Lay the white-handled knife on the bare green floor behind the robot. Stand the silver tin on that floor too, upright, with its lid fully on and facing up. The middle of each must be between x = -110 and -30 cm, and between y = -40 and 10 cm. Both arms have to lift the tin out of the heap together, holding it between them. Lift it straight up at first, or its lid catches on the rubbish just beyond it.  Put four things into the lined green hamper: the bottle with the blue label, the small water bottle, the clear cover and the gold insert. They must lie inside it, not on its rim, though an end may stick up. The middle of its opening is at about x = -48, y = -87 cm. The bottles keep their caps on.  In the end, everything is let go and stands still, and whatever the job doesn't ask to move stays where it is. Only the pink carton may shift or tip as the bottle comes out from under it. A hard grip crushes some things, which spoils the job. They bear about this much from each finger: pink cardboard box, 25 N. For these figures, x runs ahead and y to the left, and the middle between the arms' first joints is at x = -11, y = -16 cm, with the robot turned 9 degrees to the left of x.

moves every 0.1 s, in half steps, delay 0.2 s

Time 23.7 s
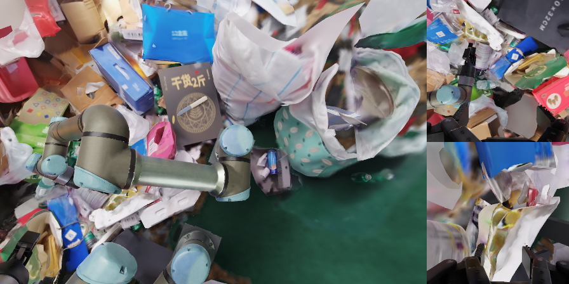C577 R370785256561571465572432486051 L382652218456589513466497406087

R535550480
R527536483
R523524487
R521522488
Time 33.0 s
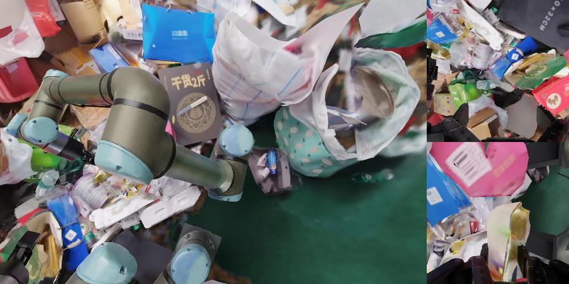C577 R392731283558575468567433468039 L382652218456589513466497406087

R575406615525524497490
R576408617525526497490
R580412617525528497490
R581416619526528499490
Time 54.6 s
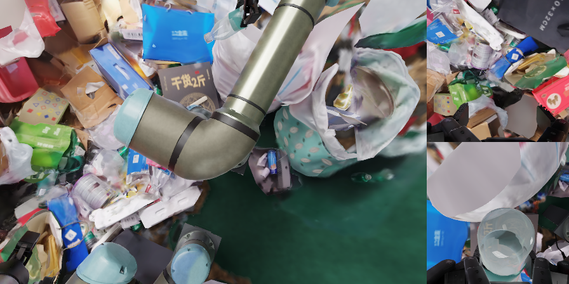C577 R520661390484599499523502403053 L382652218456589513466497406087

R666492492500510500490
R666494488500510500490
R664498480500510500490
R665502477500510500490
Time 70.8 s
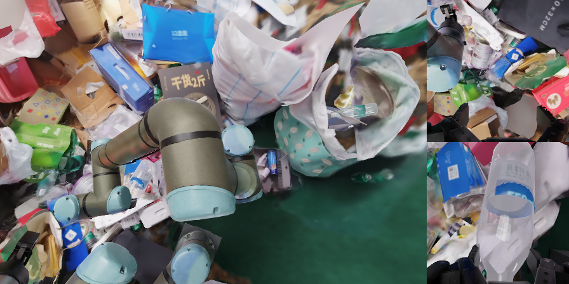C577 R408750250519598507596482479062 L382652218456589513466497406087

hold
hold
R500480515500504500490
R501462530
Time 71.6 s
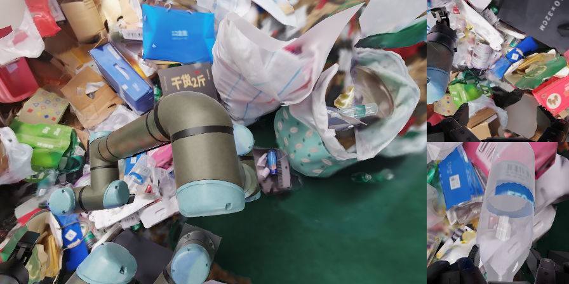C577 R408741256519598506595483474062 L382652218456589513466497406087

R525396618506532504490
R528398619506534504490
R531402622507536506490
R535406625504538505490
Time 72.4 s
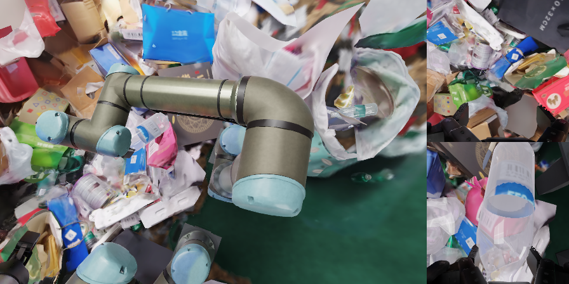C577 R418705299517598506577491437062 L382652218456589513466497406087

R556422628507546506490
R557422630507546506490
R564426627504548505490
R568428625507548506490
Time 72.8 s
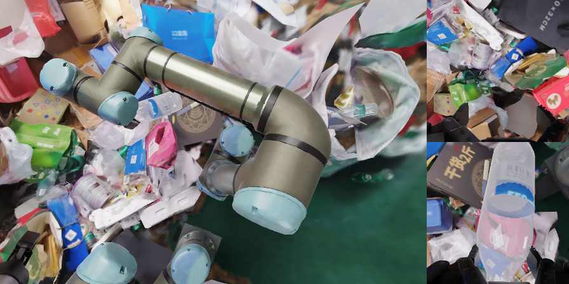C577 R427691322515599506557496418062 L382652218456589513466497406087

R577432621507550506490
R583434618507548506490
R592438614504550505490
R597440612504548505490
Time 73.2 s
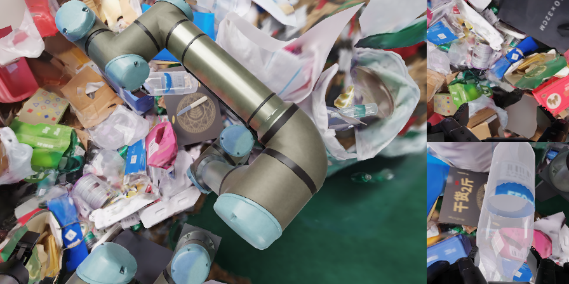C577 R440678344513599505530501405062 L382652218456589513466497406087

R607444605504550505490
R614448600504548505490
R622454589504550505490
R627458585504548505490
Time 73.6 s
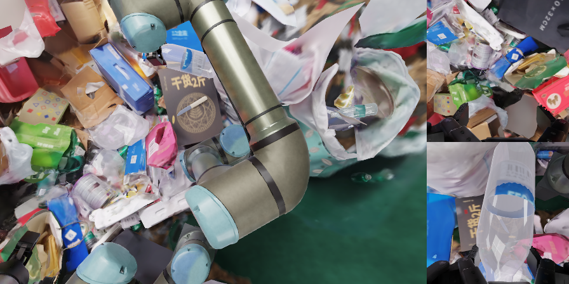C577 R458667364512599504499504400062 L382652218456589513466497406087

R635462575504550505490
R639464568504548505490
R645470557504548505490
R649472551504548505490
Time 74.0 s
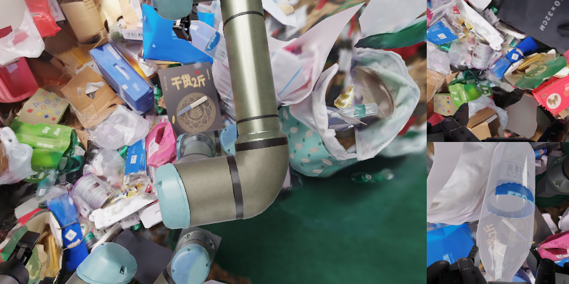C577 R482659379511599503469507405062 L382652218456589513466497406087

R653478540504548505490
R654480535504548505490
R657484525503546503490
R659486520502548504490
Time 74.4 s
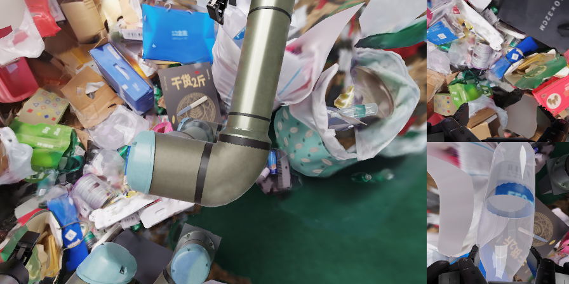C577 R508654388509600503442508419062 L382652218456589513466497406087

R660488508502546504490
R659492502502548505490
R660494493504546505490
R660498489504548505490
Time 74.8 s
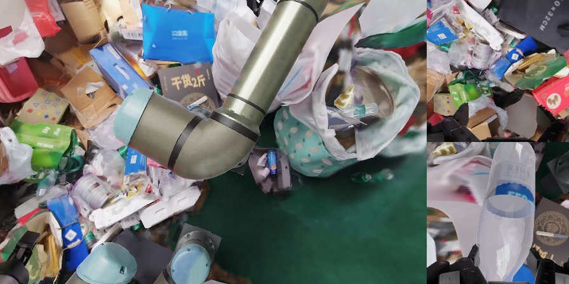C577 R537651391508600502421508440062 L382652218456589513466497406087

R659500482502546504490
R659504478502546504490
R659506472502546504490
R659508467502546504490
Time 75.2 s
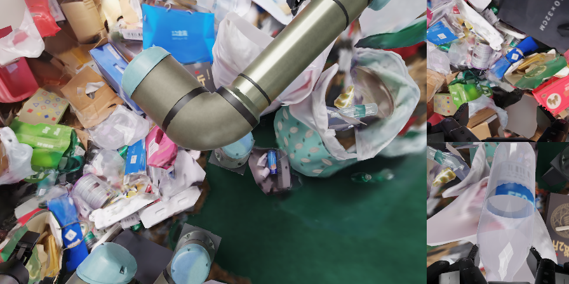C577 R566651388506600502406506465062 L382652218456589513466497406087

R656512466502546504490
R655514464502546504490
R656522462502546504490
R654526463502546504490
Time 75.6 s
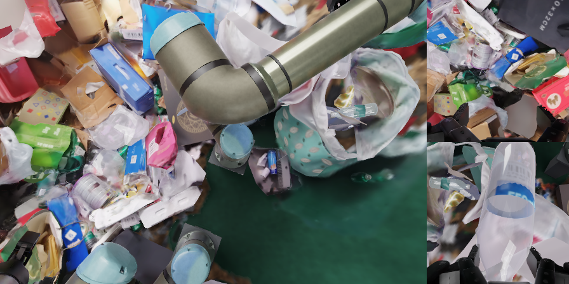C577 R594652382505600502400505493062 L382652218456589513466497406087

R653542465502546504490
R651550469502548504490
R643570476499546503490
R638582485499546503490
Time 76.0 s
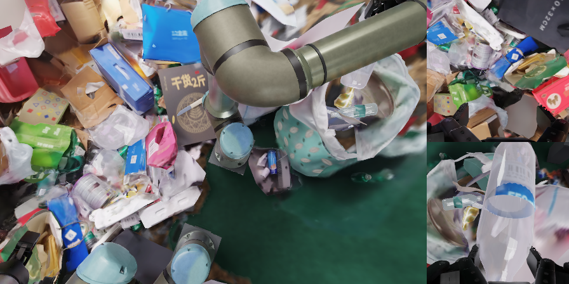C577 R621657375503600502403503522062 L382652218456589513466497406087

R624604496499544503490
R615614502500544504490
R595630516499538503490
R583638524499534503490
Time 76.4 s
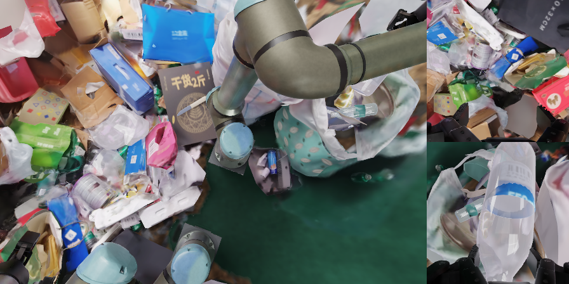C577 R645672373502600500413501549062 L382652218456589513466497406087

R561634532501528502490
R547626531501524502490
R529596529501516502490
R519574522498512501490
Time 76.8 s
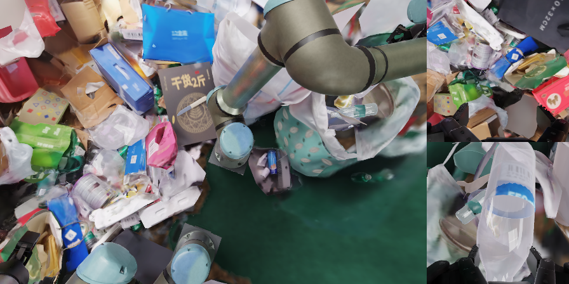C577 R660695377501600500425501566062 L382652218456589513466497406087

R508538512
R502518505
R500506500
R498504501
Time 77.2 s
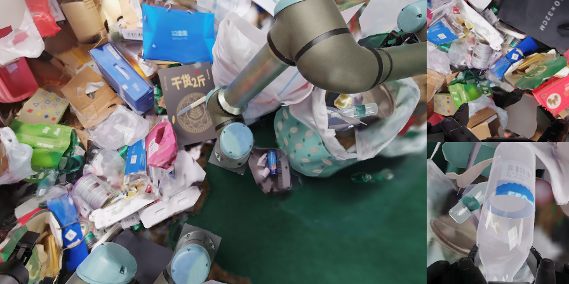C577 R663706380501600500430501571062 L382652218456589513466497406087

R498504501
R498504501
R500504500
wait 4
R500522500
R500544500
R500580500
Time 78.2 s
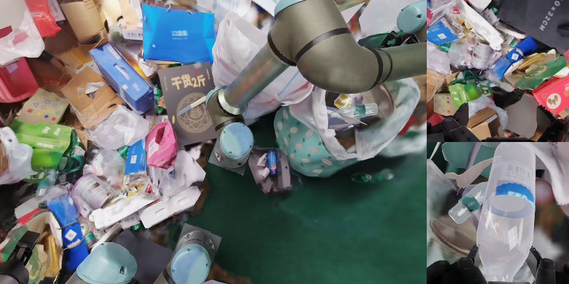C577 R663707380500600500430501571062 L382652218456589513466497406087

R500598500501500502490
R500616500
R500618500
R500622500
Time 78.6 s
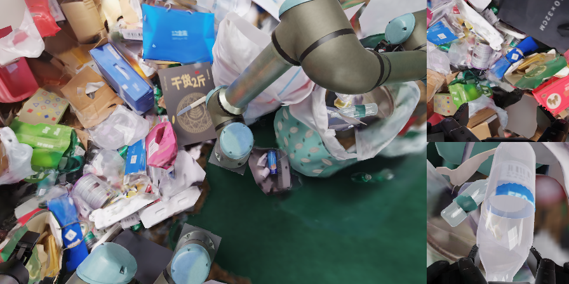C577 R663721380500600500430500571062 L382652218456589513466497406087

R500622500
R500608500
R500594500
R500566500
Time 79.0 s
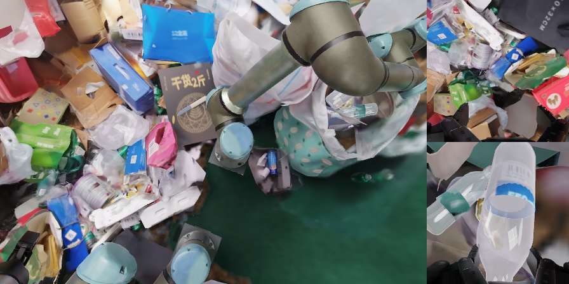C577 R663743380500600500430500571062 L382652218456589513466497406087

R500548500
R502532499
R500530500
R500520500500498500518
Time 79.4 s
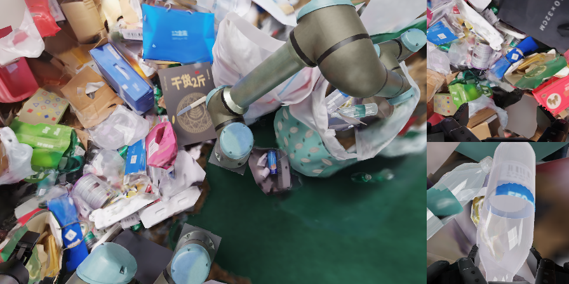C577 R663754380500600500430500571062 L382652218456589513466497406087

R499512498500498500518
R502502499500500500518
R500502500501500502516
hold
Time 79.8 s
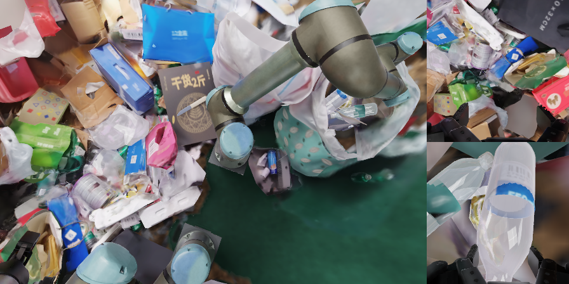C577 R663758380500600500429500570072 L382652218456589513466497406087

hold
hold
hold
hold
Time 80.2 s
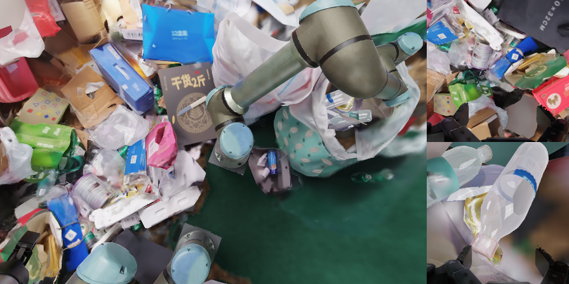C577 R663758380499600500429499570081 L382652218456589513466497406087

R502474499
R499450498
R499404498
R498376496
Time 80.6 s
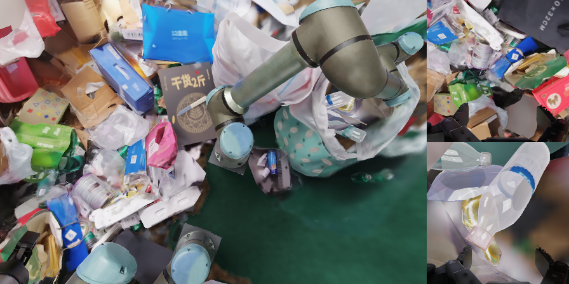C577 R663756380499600500429499570081 L382652218456589513466497406087

R496348495501498497500
R492342493501494497500
R483336492501492497500
R480338489500490500500
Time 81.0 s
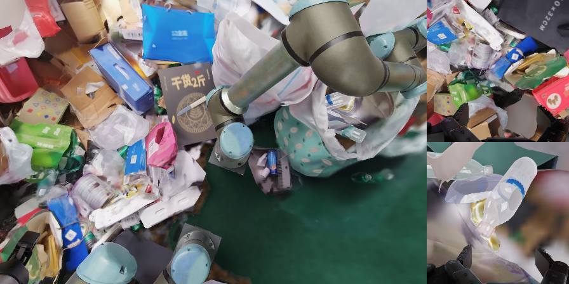C577 R662735379499600500429499570081 L382652218456589513466497406087

R465340490500484500500
R456344489502480499500
R430354492502472499500
R415362497502468499500
